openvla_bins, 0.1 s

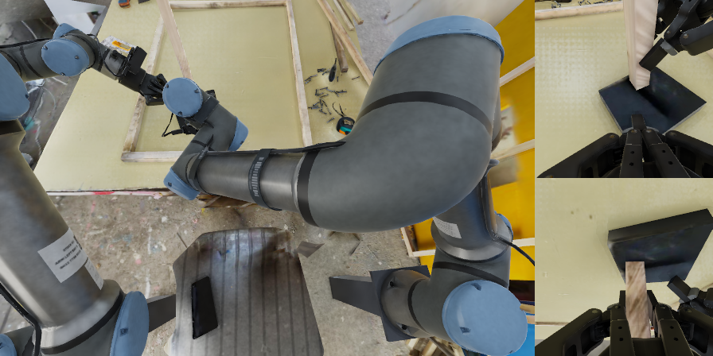R -236 -260 735, -21 -31 93, -96 23 -14, 25. L -315 -265 779, 74 36 57, -11 90 -42, 0. Camera 648, 5 -38 -93

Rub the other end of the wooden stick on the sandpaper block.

128 128 128 128 128 128 0 128 128 128 128 128 128 0
